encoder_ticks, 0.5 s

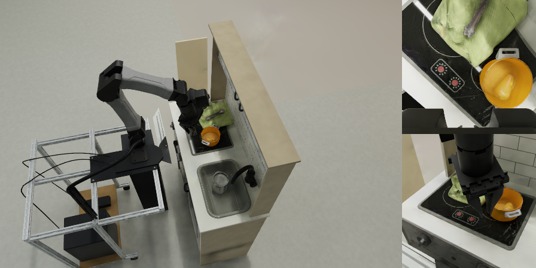R joints -8 77 52 -52 -8 -55, 233 -47 80, 24 10 -97, 72 -68 11, 15. Camera 103 -773 1135, 14 55 -82, 97 -23 0
1956,2919,2636,1456,1962,1424,15

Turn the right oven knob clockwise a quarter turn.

1909,2808,2523,1407,1999,1066,16
